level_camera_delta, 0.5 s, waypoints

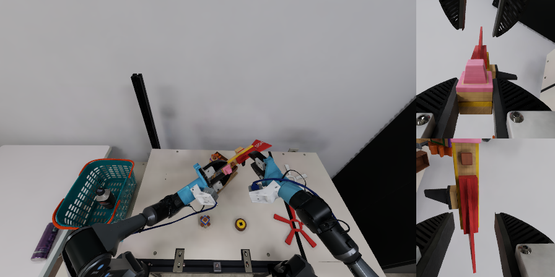R 181 494 378, -39 29 87, -35 -93 15, 47. L 84 541 375, 82 -21 53, 42 86 -30, 31. Camera 853, 2 71 70, 100 -3 0

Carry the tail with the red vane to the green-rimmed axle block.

R501497497500500501501 L492505542454499480469
